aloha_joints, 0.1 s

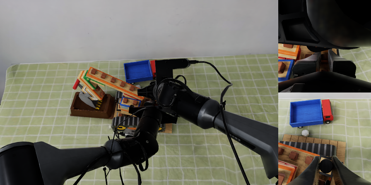R joints 46 102 -75 -39 43 71, 377 -35 163, 62 8 -78, 7 -100 -4, 18. L joints -59 106 -59 96 40 56, 343 -26 130, 84 -19 -50, -24 -97 -3, 13. Camera 13 -3 711, 54 5 -84, 1 -100 -5
[-1.026, 1.857, -1.024, 1.667, 0.690, 0.975, 0.13, 0.799, 1.784, -1.313, -0.675, 0.745, 1.232, 0.18]

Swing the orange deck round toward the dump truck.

[-1.031, 1.842, -1.010, 1.701, 0.671, 0.944, 0.00, 0.817, 1.767, -1.301, -0.695, 0.801, 1.268, 0.03]
